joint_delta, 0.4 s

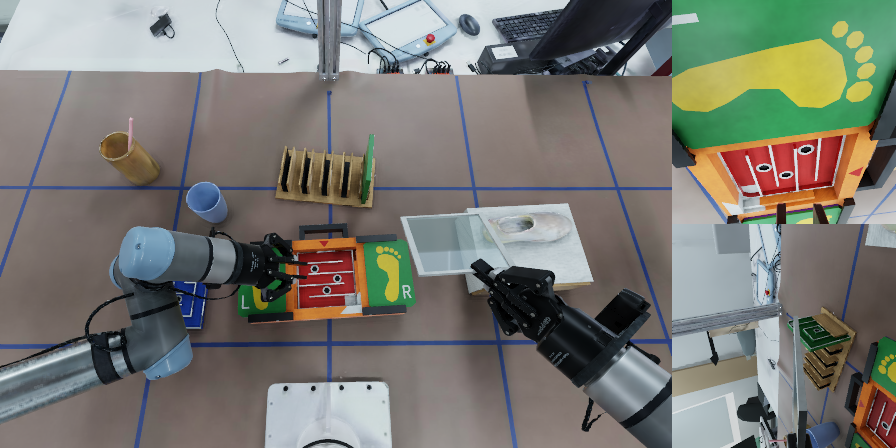R joints -9 -106 134 -18 31 129, 298 -229 337, 75 53 -39, -45 -2 -89, 6. L joints -26 -112 -95 -152 -110 -174, 347 57 125, 6 -68 -73, 99 -3 11, 24. Camera 191 -3 820, 35 -2 -94, -2 -100 2

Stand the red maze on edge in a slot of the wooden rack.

R500500500500500500494 L510452564414499397501
